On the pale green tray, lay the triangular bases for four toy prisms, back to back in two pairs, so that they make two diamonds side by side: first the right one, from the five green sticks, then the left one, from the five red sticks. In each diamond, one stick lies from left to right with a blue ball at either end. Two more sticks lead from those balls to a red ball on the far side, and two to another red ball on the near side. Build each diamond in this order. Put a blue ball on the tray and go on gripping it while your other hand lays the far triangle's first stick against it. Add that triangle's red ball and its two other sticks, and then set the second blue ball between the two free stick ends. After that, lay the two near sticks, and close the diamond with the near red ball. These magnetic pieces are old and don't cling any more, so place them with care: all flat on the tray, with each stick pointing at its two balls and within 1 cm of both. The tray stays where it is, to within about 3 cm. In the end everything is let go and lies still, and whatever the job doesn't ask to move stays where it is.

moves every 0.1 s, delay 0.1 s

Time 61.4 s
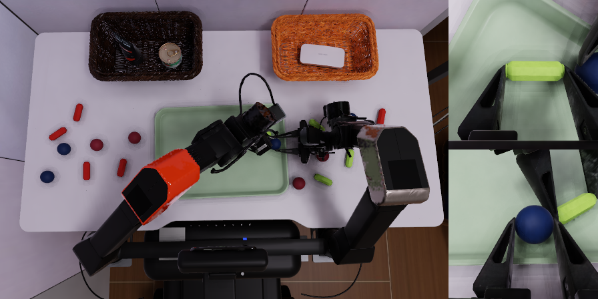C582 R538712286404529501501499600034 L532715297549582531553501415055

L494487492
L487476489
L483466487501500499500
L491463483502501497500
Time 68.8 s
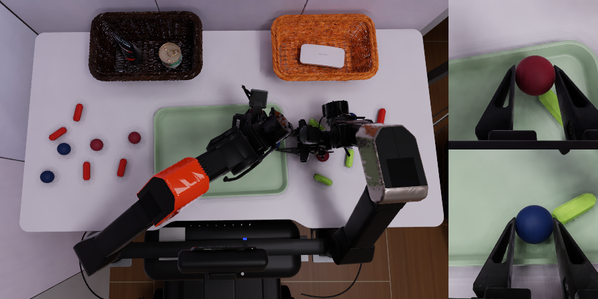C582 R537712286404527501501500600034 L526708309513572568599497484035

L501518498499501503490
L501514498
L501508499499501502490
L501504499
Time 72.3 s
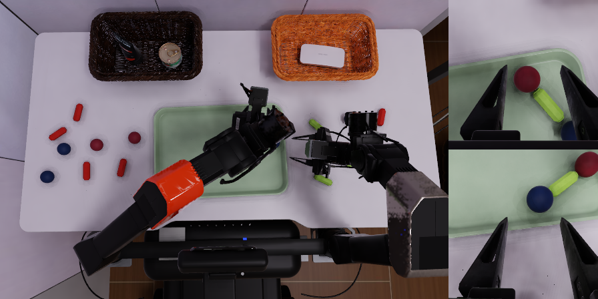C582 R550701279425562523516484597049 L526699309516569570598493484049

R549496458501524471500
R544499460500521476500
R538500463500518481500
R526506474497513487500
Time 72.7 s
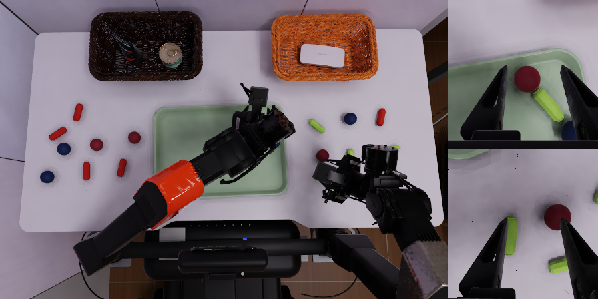C582 R569703265465585538538475589049 L526699309516569570598493484049

R516510483494508493500
R506511492493503498500
R502510496493502500500
R499506498496501501500
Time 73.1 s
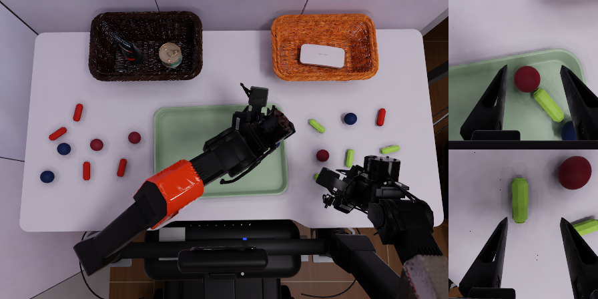C582 R576706260478591535544477587049 L526699309516569570598493484049

R499502498
R498500498
R498500499
R498499499
R498499499
hold
R498506499496499501487
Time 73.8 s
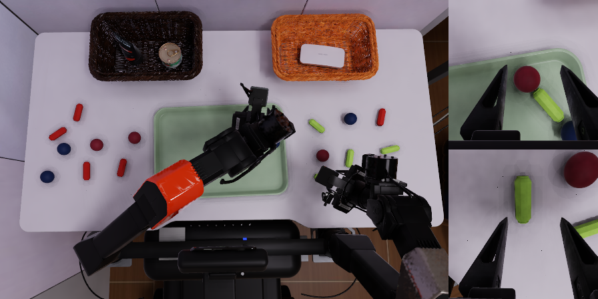C582 R576708260479592533545479587049 L526699309516569570598493484049

R498513499491499502487
R498522499486499502492
R499526500483500501500
R500521500487500501500
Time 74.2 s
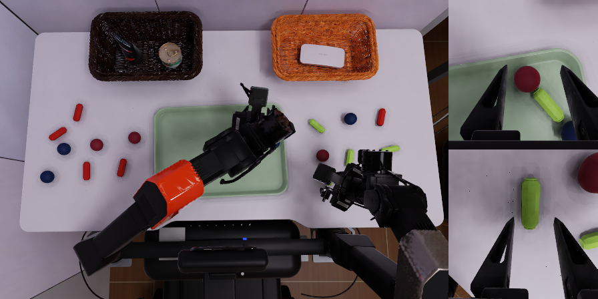C582 R575713259477595522545491589037 L526699309516569570598493484050

R500514500491500501500
R500506500496500500500
R500502501
hold
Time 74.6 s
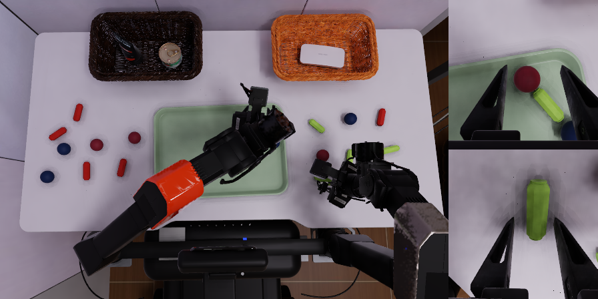C582 R575718258476597511545501589037 L526699309516569570598493484050

hold
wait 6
R500500500500499500463 L502496497499503498487
R500500500500499500463 L504492495499505497487
R500500500500500500477 L506481488497511494492
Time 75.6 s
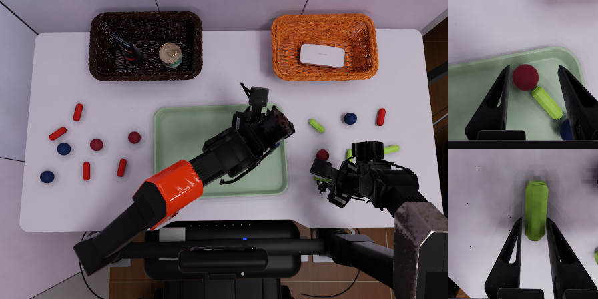C582 R575718259476597511545500589020 L526699308519570569598492481041

R500500500500500500483 L509474482495517491500
R500492501505500500483 L511468477493522487500
R500484501510500500483 L512467474492525485500
R500471502519500499490 L508476478492522487500
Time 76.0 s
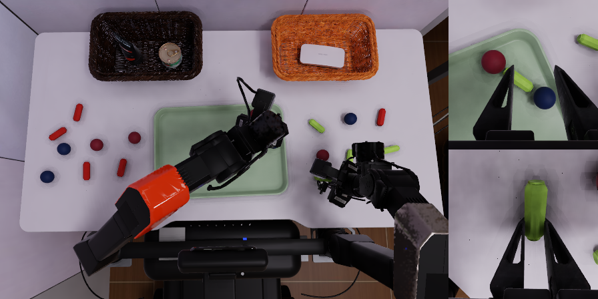C582 R575716259477596514545498590017 L533691298546571553587476456037

R500463502524500499490 L506485482493518489500
R496463508526496500490 L507496490496512492500
R492466513525492501490 L507505497497507495500
R485475525522484503490 L506509502498503498500
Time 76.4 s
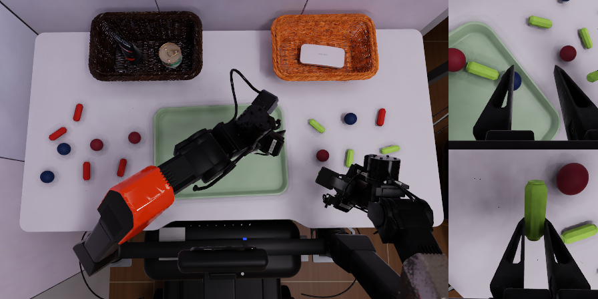C582 R574704262475588540541472587017 L537685291567566534569460440037

R479481534520477504490 L505510506
R474486542520472503490 L503509505
R471488546522470503490 L501505504
R469492544523469502490 L499503503
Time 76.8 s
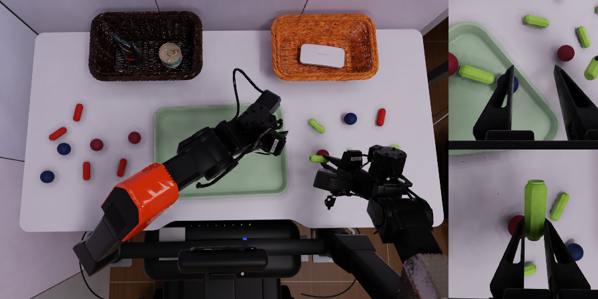C582 R565696275454571553513446583017 L539687291568566532568459439037

R470496541522469502490 L499502503
R470500536523470501490 L499503502
R472503534523471501490 L499503502
R476506525520475501490 L499502502
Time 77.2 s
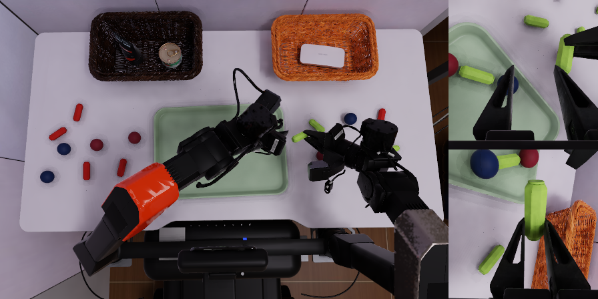C582 R552691290429551549482420557017 L539687291568566532568459439037

R481508520517480501490 L499502502
R487507512512486501490
R491505508507491501490
R496503504503496500490
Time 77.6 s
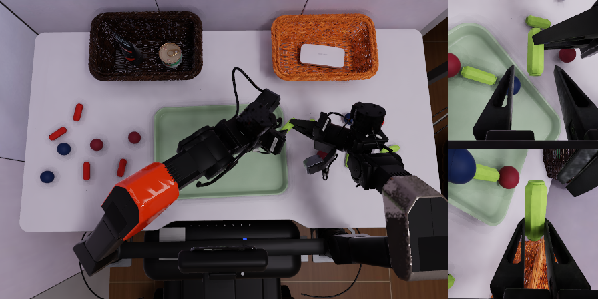C582 R545693296417539540472409531017 L539687292568566532568459439037

R498501502
R500500500
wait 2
L504504501
L508509503
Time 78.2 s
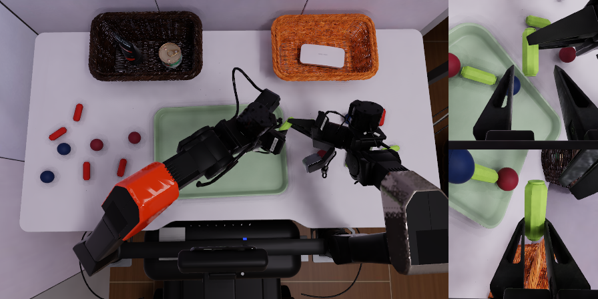C582 R545693297416539538471409529017 L539687292568566532568459439037

L513515505
L515517505
L513514504
L509510502
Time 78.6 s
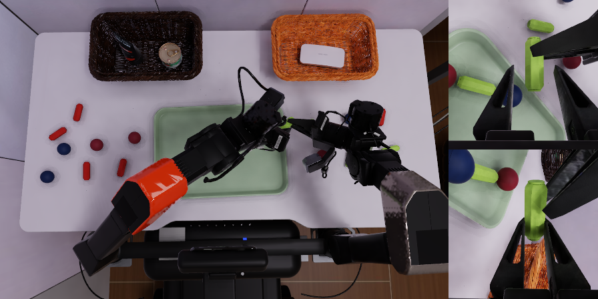C582 R545693297416539538471409529017 L542692294568566532568459439037

L505504500
L503500498
L502499498
L502498498
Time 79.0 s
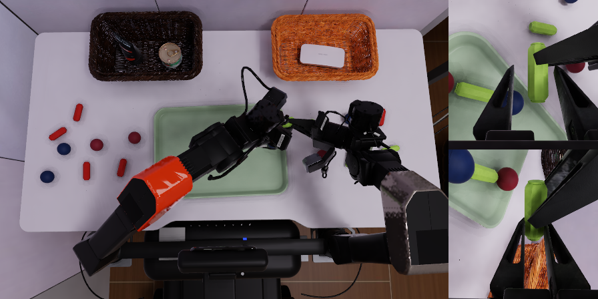C582 R545693297416539539471409529017 L544694295568566532568459439037

L501499498
L501499497
L501500498
hold
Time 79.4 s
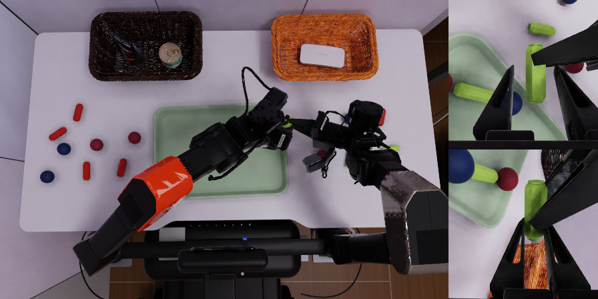C582 R545693297416539538471409529017 L544694295568566532568459439037

hold
hold
L500500500500499500463
L500500500500499500463
